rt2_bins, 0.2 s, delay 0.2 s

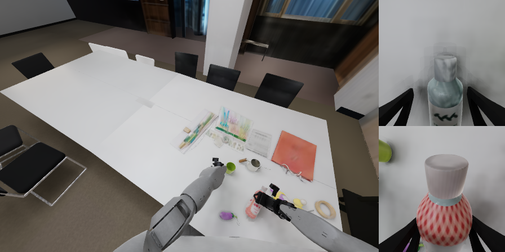R 305 -369 104, 40 11 -91, -41 -86 -29, 60. L 477 -116 22, 16 0 -99, -6 -100 -1, 72. Base. Camera 156 59 1007, 63 1 -78, 1 -100 -1

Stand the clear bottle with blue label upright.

0 127 126 135 115 104 132 200 123 118 129 125 129 125 213 128 128 128
